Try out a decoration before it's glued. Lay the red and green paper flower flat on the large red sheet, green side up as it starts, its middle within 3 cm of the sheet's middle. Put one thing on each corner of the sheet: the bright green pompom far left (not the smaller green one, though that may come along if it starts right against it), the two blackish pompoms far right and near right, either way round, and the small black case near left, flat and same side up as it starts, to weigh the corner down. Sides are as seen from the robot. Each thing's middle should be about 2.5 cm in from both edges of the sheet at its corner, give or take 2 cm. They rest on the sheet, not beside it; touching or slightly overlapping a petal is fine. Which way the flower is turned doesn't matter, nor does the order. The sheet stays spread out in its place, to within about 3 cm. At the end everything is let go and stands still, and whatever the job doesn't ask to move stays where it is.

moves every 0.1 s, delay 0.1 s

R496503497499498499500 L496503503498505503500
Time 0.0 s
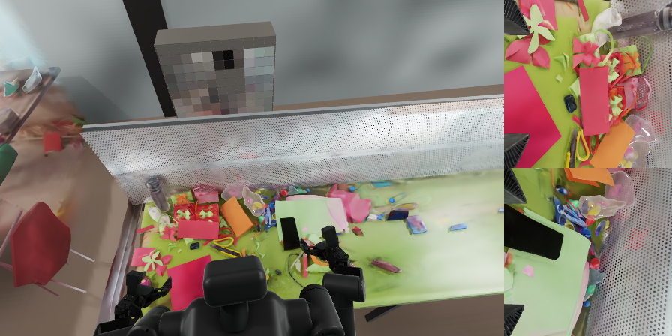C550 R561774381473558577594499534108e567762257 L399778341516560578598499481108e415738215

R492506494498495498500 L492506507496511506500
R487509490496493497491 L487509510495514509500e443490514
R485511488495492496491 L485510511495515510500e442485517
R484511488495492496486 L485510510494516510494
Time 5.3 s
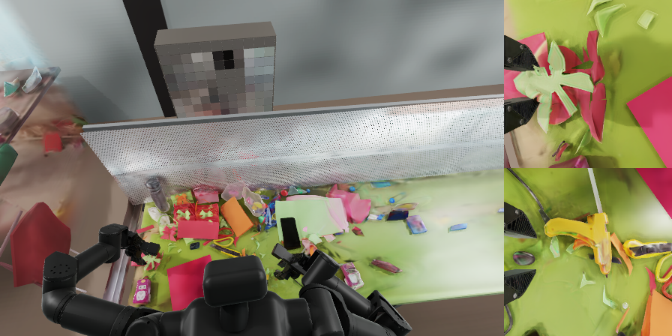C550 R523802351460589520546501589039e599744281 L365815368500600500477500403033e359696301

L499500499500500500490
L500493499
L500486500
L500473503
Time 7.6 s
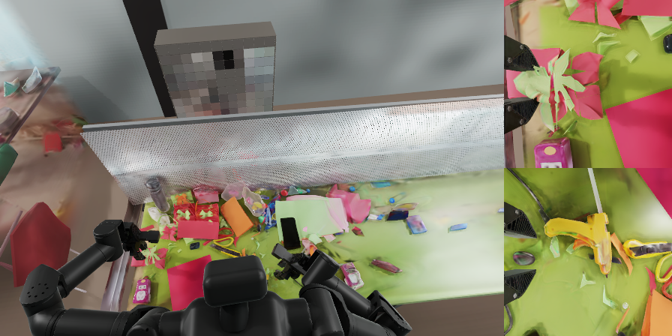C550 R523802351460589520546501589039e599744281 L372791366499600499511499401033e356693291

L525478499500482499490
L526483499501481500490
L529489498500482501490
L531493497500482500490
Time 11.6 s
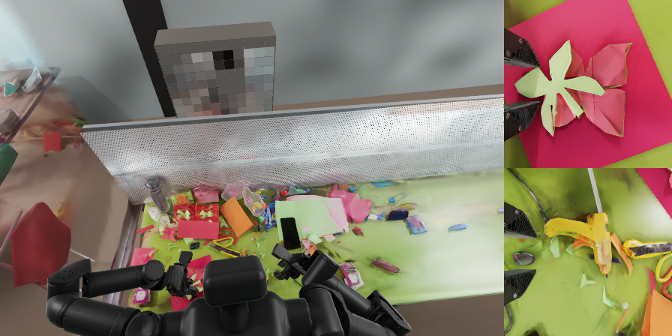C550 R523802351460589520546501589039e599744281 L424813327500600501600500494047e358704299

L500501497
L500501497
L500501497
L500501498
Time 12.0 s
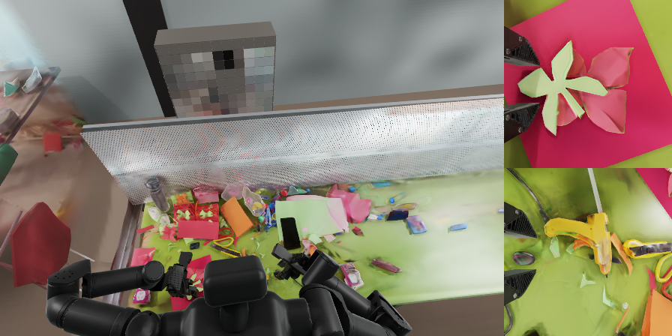C550 R523802351460589520546501589039e599744281 L424813326500600500600500494047e358704299

hold
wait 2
L500484500
L500468500
L501468513502499500500
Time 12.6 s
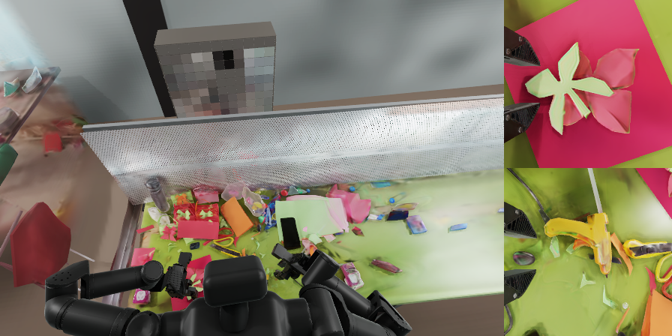C550 R523802351460589520546501589039e599744281 L424808325500600498600500494047e358703298

L501477523503498500500
L500475538504496500506
L499469549505494500506
L498478551506494501508
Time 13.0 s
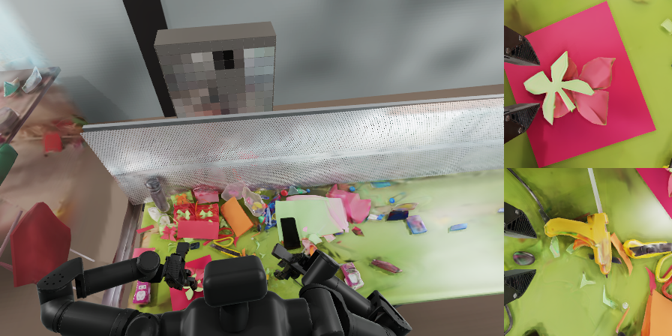C550 R523802351460589520546501589039e599744281 L424798337500600502600500500051e358699298

L498491545506495501506
L499498538504495500500
L499502537503496500505
L499506538504496500500
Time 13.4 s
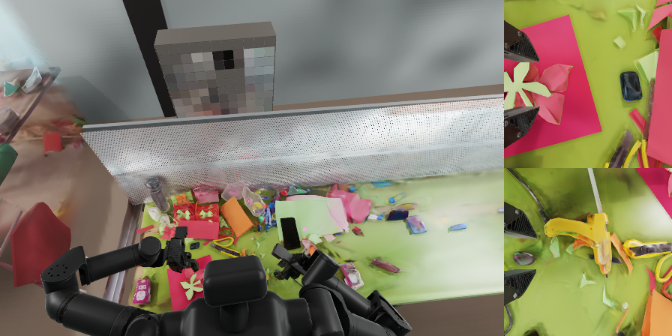C550 R523802351460589520546501589039e599744281 L423796353499600508600500507057e361697306

L499508537504495501500
L498509536503495501500
L499508537503496500500
L499508534503496500500
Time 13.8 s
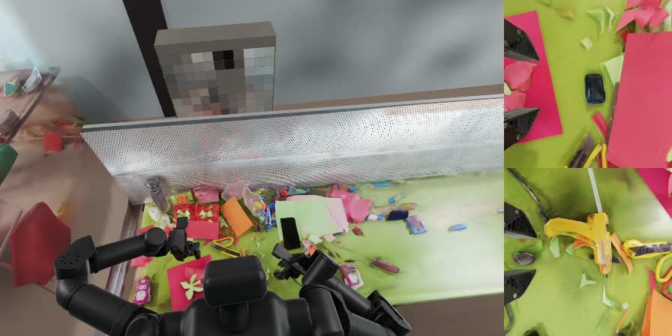C550 R523802351460589520546501589039e599744281 L422800367498599512599500513059e364697313

L500505522502497500500
L500504517501498500507
L500503518501498500507
L500503518502498500506
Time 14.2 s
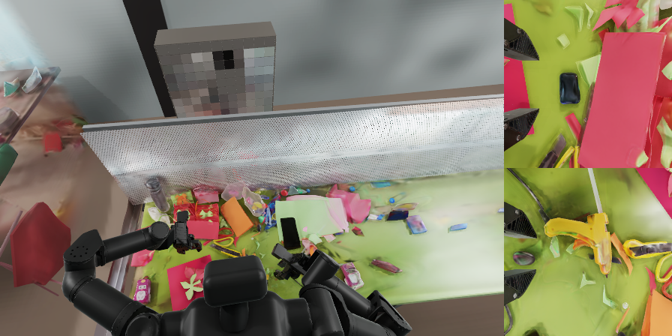C550 R523802351460589520546501589039e599744281 L422802375497599514599500517064e367698318

L500502514
L500502512
L500501511501499500500
L501501508
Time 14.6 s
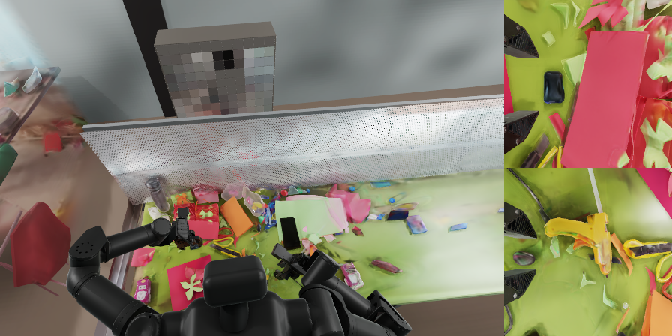C550 R523802351460589520546501589039e599744281 L422803380497599516598500518066e369698321

L501501506
L501500506501499500500
L500500506
L501500506
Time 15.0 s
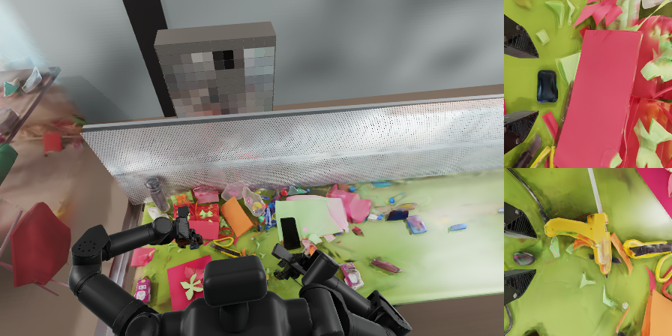C550 R523802351460589520546501589039e599744281 L422804382497599516598500519066e370698322

L501500506
L501500503
hold
hold
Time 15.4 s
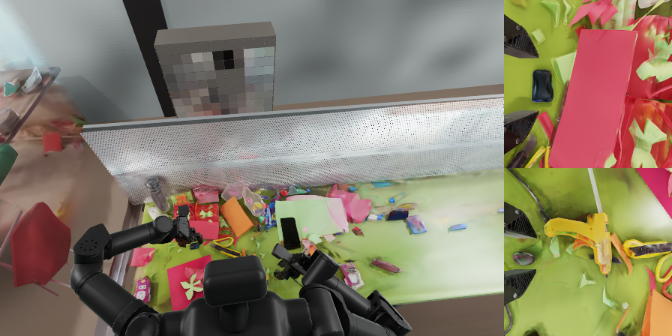C550 R523802351460589520546501589039e599744281 L422804383497599517598500519066e371699323

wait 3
L501512502
L501524502
L499526500
L498522499
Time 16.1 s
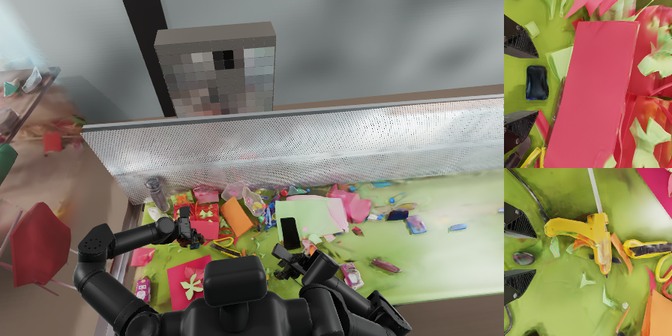C550 R523802351460589520546501589039e599744281 L422811384497599517598499519066e373701325

L499514500
L499510500
L499505500500499500472
L498502500500499501472
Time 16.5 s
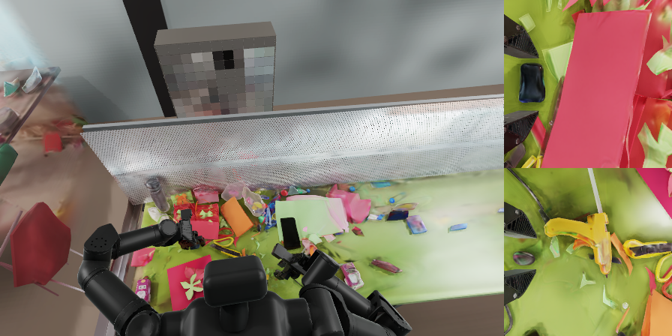C550 R523802351460589520546501589039e599744281 L422814384497599517598500520055e374703326

L498501500500500501478
L499501499500500500490
L499501499500500500490
L499501499500500500490
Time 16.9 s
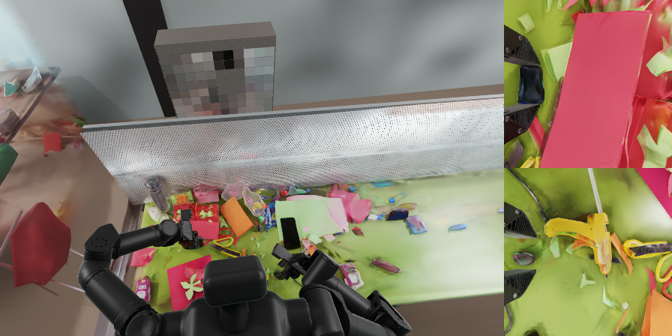C550 R523802351460589520546501589039e599744281 L422814385497599517598500520049e374703326

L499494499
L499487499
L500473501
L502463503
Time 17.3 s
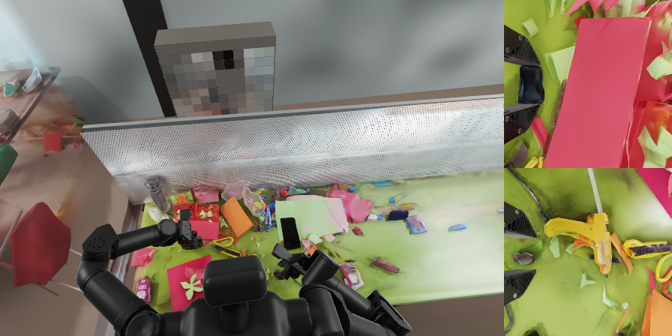C550 R523802351460589520546501589039e599744281 L421808383496599516598501520047e372701324

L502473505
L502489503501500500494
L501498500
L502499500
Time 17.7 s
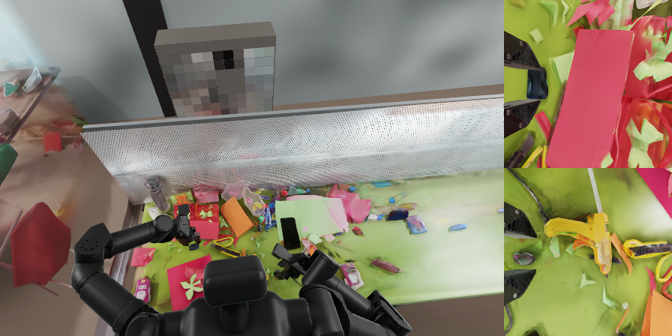C550 R523802351460589520546501589039e599744281 L422804384496599516598501520039e371699323

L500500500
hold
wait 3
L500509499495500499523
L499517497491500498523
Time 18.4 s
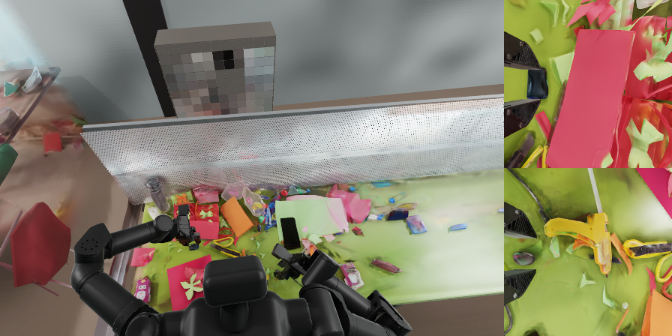C550 R523802351460589520546501589039e599744281 L422805384497599514598500520043e372699324

L497518498490500499519
L497515498492500499507
L499509500496500499500
L498508500
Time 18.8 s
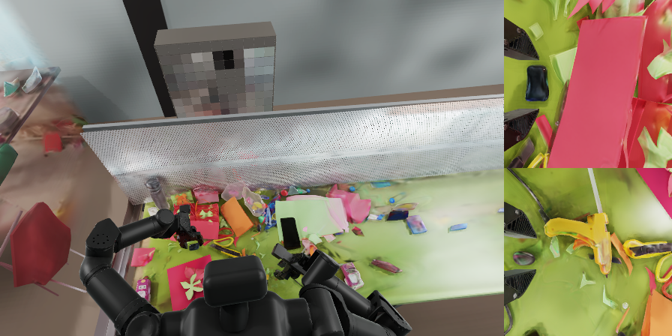C550 R523802351460589520546501589039e599744281 L421810383499600504598500519061e376701329

L500508500
L500508499
L500507499
L499506500
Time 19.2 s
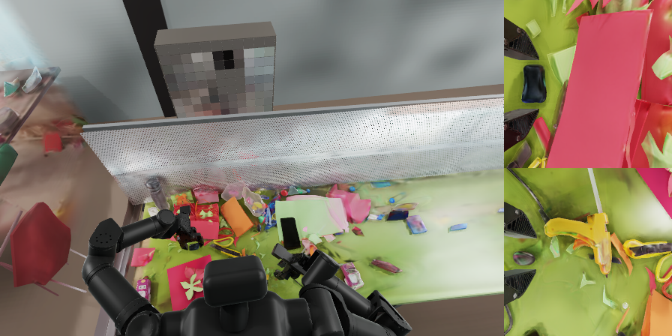C550 R523802351460589520546501589039e599744281 L421813383500600503598500519061e377702329

L499504500
L499504500
L500505501
L500505501
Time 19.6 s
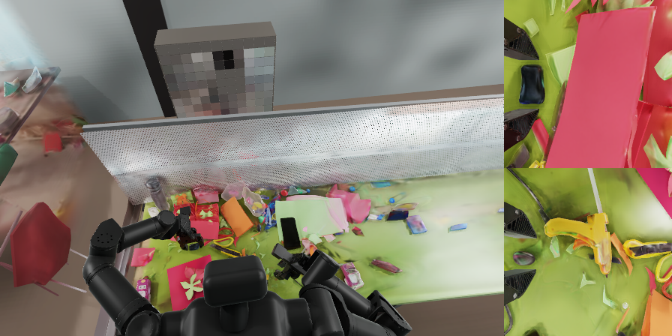C550 R523802351460589520546501589039e599744281 L421815383500600503598500519061e377702330

L500503500500499501477
L499501500500499501477
L500500499500500500482
L500501499500500500490
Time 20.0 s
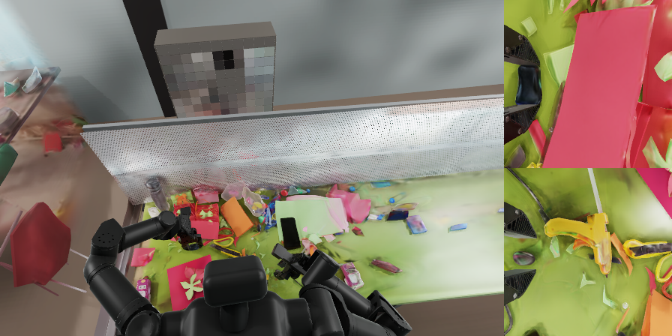C550 R523802351460589520546501589039e599744281 L421815383499600503598500520050e378703330

L500501499500500500490
L500501500499500500490
hold
hold
hold
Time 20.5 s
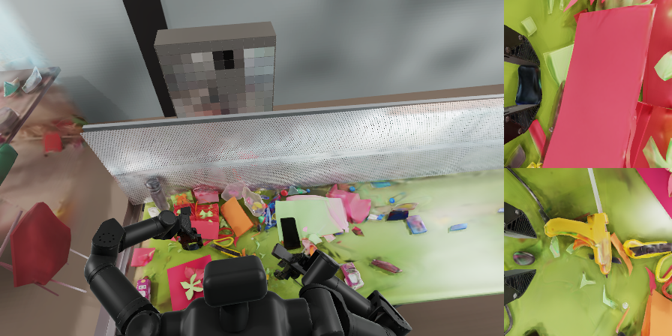C550 R523802351460589520546501589039e599744281 L421815383499600503598500520050e378703330

hold
L500494499
L500487499
L500472501
L501462503
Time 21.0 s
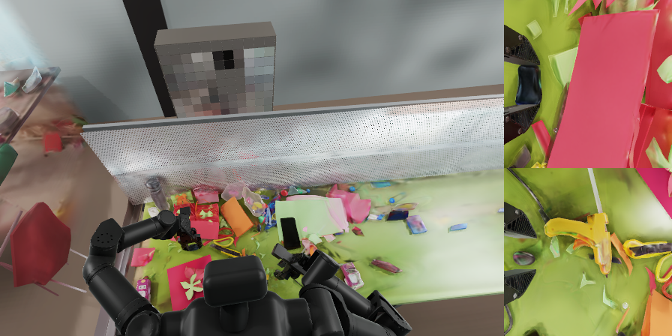C550 R523802351460589520546501589039e599744281 L421809382498600501598501520050e376701329

L502472505
L502488505
L501497502
L501497502
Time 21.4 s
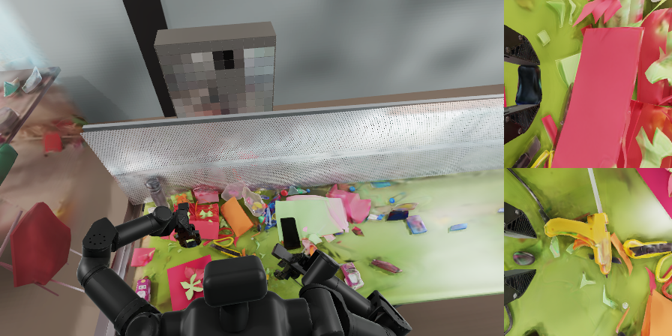C550 R523802351460589520546501589039e599744281 L421805382499600502598501520050e375698328

L501497502
L501497502
L501498502
L501498501
L500499501
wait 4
L499494491501502500490
L498488483501504500490
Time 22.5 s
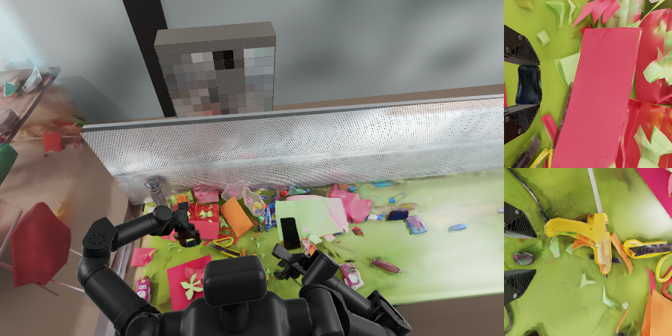C550 R523802351460589520546501589039e599744281 L421803381499600503598500518050e372697324

L495477468500508500490
L493469457500510500490
L493476457500509500490
L494487462500508500490
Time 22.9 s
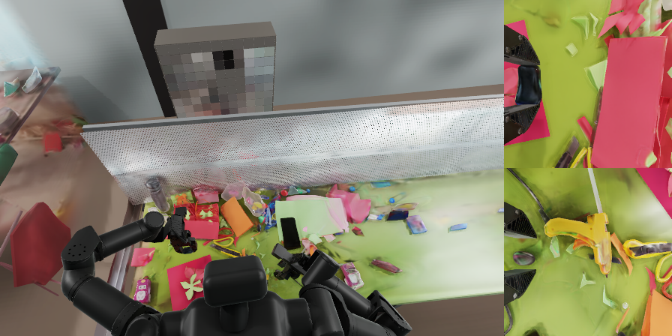C550 R523802351460589520546501589039e599744281 L419793365499600503600500506050e365694314

L494493465500508500490
L494501466500507500490
L495509465500507500490
L495513463499507500490
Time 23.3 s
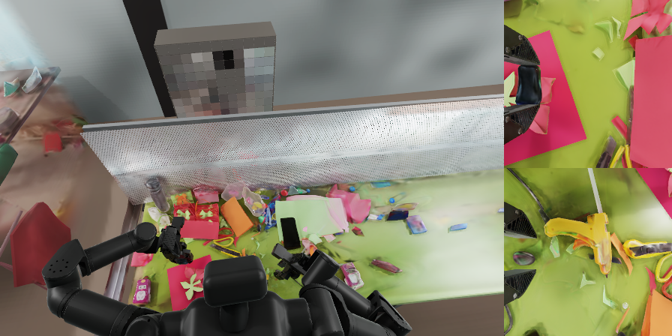C550 R523802351460589520546501589039e599744281 L417793354499600505600501497050e360695304

L495513462499506499490
L495513463499506499490
L496513462499506500490
L496513462499507500490
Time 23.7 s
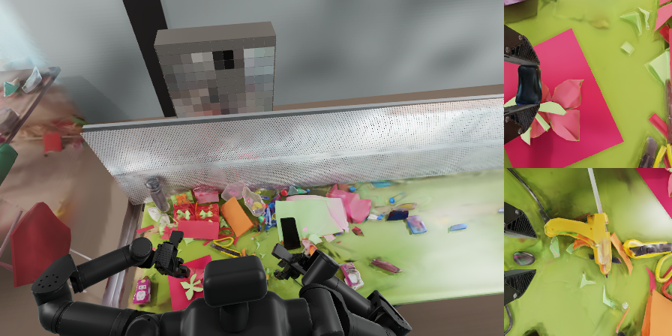C550 R523802351460589520546501589039e599744281 L415799339500600505599501486050e357699293

L496514461498507500490
L495514463498506500490
L496517467499505499490
L498518472499503499490
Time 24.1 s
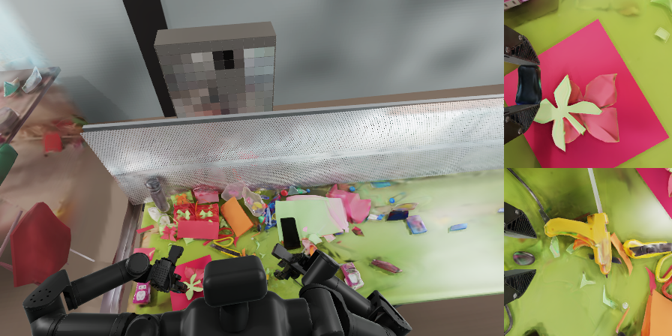C550 R523802351460589520546501589039e599744281 L413804328500600505598501479050e355701285

L498517476
L499514481499501500490
L499511485
L500506490
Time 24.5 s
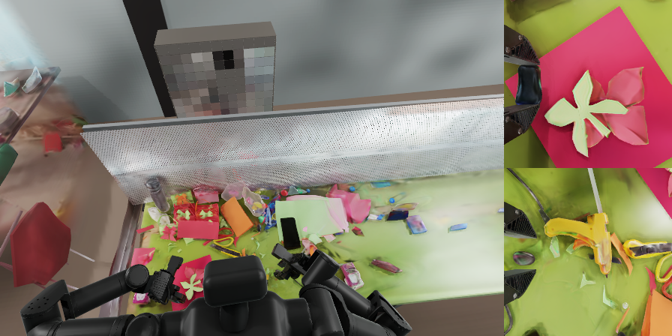C550 R523802351460589520546501589039e599744281 L412809321500600504597500477050e355702281

L500507493
L500508495
L500508494
L500507496
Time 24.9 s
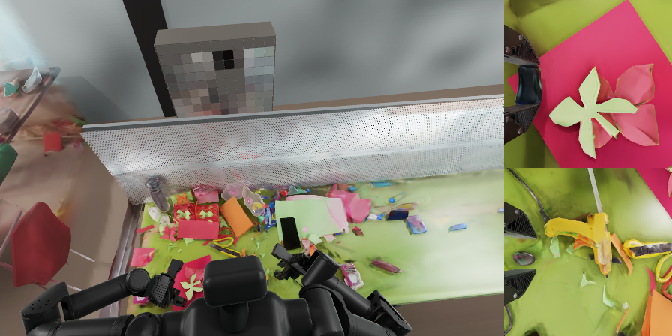C550 R523802351460589520546501589039e599744281 L412812319501600504597500477050e355703280

L500506496
L499506496
L499505496
L500505497
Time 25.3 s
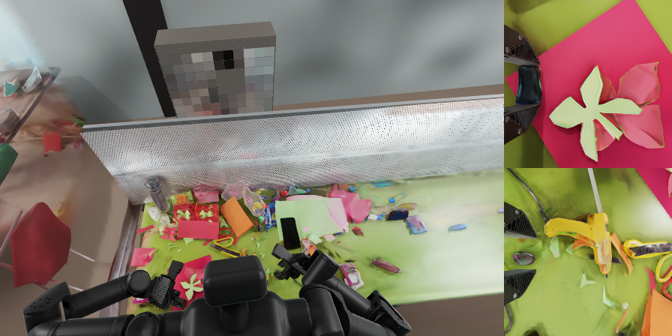C550 R523802351460589520546501589039e599744281 L412813319501600504597500477050e355703281

L500505498
L500504498500501500517
L499502498500501500517
L500501498499500500514
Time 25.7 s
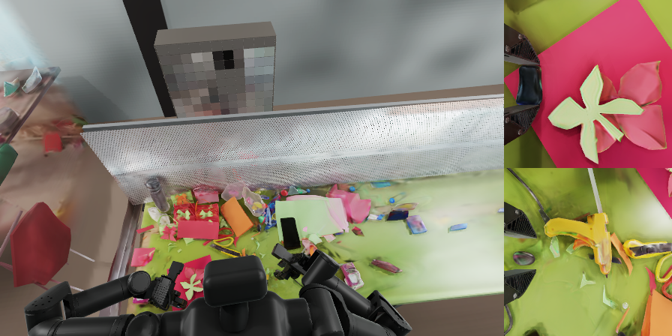C550 R523802351460589520546501589039e599744281 L412814319501600504597500476060e355703281

L500501498499500500506
hold
hold
hold
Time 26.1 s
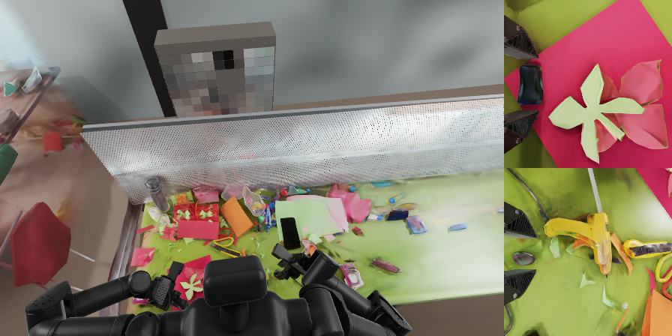C550 R523802351460589520546501589039e599744281 L412815318501600503597500476065e355703282

hold
hold
hold
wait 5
R500514500 L500485500
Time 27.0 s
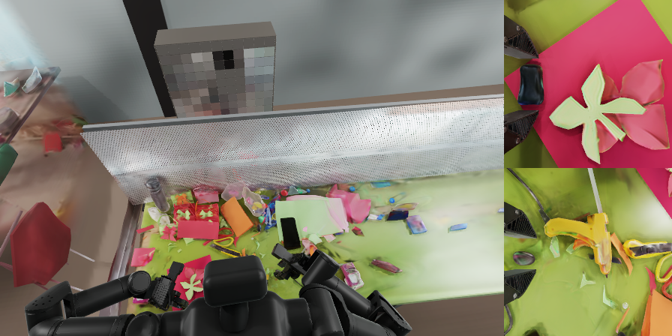C550 R523802351460589521546500589039e599744280 L412814318501600502597500476065e355703280

R501528500 L500470500
R503525496 L501474505
R502516496 L488481503
R501512500 L475482497
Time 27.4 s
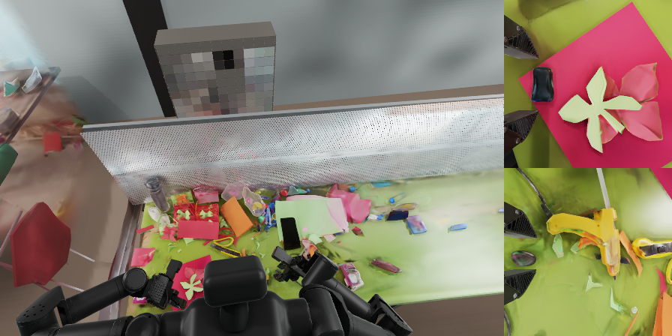C550 R523810351460589521546500589039e599744278 L409805316501600502597500475065e355703271

R501512499 L474482499
R501509499 L473482500
R501507499 L470480499
R500505499 L472482499
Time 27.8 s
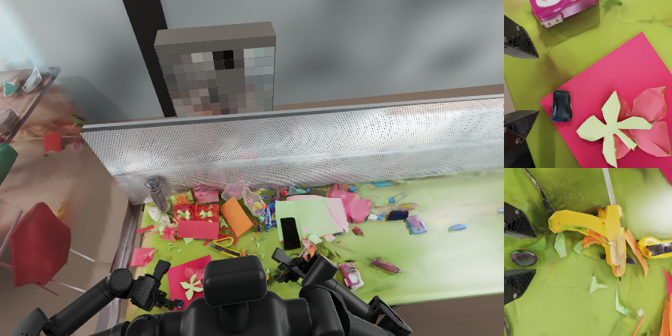C550 R524813351460589520546501589039e599744278 L398798314501600502597499475065e357704259

R500503499500499500469 L472482500
R500502500500499500469 L470480498
R501501500500500500476 L471481499
R502502500500501499492 L471482499
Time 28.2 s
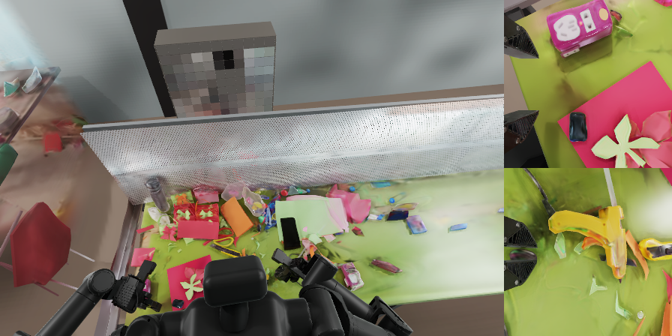C550 R523813351459589520545500589012e600744278 L387791311502600502597499475065e359704250

R502502500 L469481498e505494484
R502502500 L471482500e504489486
R502497500e503496504 L471481497
R502493500500500500504e504496504 L473483496
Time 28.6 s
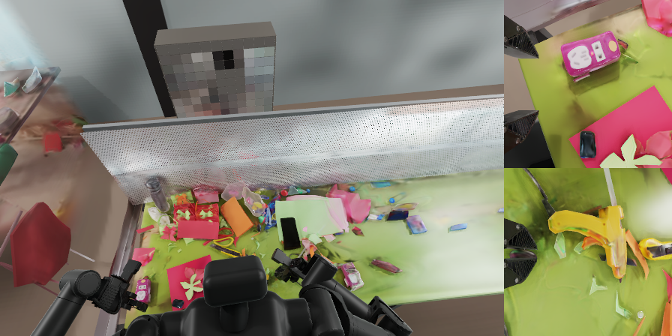C550 R523813351460589520546501589012e600743278 L378786310502600503597499476065e361701245

R501490501 L475484496
R500491501 L482488496
R499489500 L491494498
R499487500 L498498499
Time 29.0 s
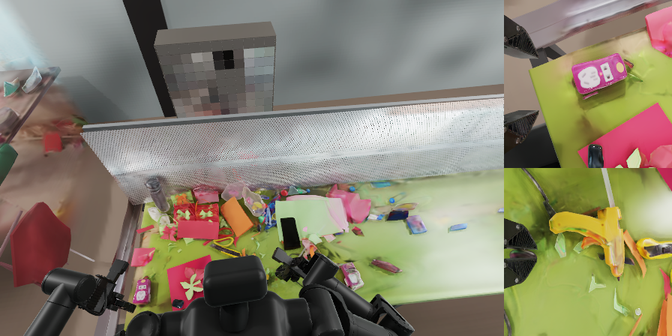C550 R524810350460589520546501589012e601743279 L370781308501600503597500476065e363694241

R499486502 Le501483499
R499488503 Le501479499
R499490502 L498499498
R499492501
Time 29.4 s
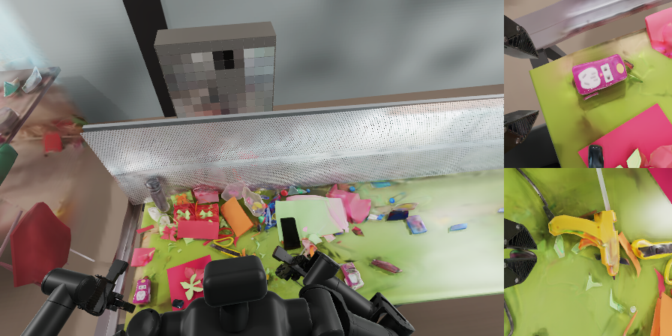C550 R524806351460589520546500589012e601742280 L370781308501600503597500476065e363690241

R499492501 L500499503
R499493502e503497507 Le502478501
R499493502e503496508 Le502474502
R501493503 L500500496
